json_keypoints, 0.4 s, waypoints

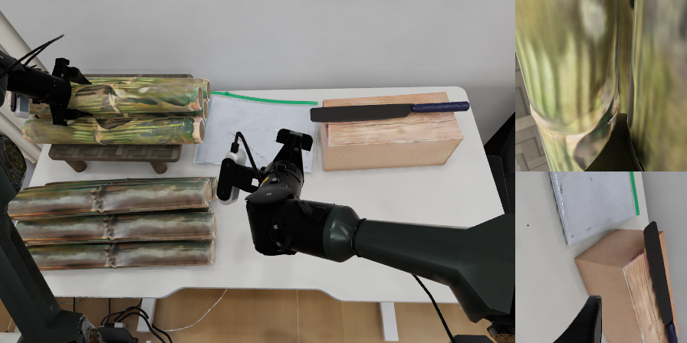R 315 -10 300, 72 -11 -68, 65 -23 72, 91. L 538 460 212, 42 -25 -87, 90 -2 44, 62. Camera 0 1 855, 47 7 -88, 3 -100 -6
{"right": {"points": [228.2, 2.9, 382.5, 278.5, 2.8, 260.3, 350.8, -22.4, 340.3]}, "left": {"points": [487.5, 490.0, 316.1, 575.3, 459.0, 230.0, 501.6, 460.3, 193.7]}}

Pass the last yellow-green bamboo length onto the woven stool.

{"right": {"points": [228.2, 2.9, 382.5, 278.2, 3.0, 259.9, 351.2, -22.6, 340.8]}, "left": {"points": [488.8, 490.1, 299.7, 568.8, 459.6, 209.6, 510.9, 460.6, 181.0]}}
